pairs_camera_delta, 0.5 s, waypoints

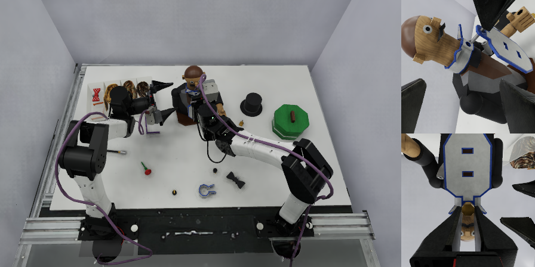R -7 -111 950, -23 -72 66, -97 18 -14, 17. L -102 -135 963, 98 -19 10, 13 90 42, 91. Camera 962, 3 -50 -87

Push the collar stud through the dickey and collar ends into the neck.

R: position x=+0 y=-5 z=+3 rotation rx=-0.4 ry=+0.4 rz=+0.2 grip=-17 | L: position x=+0 y=-1 z=+0 rotation rx=-0.4 ry=+0.1 rz=+0.0 grip=+1
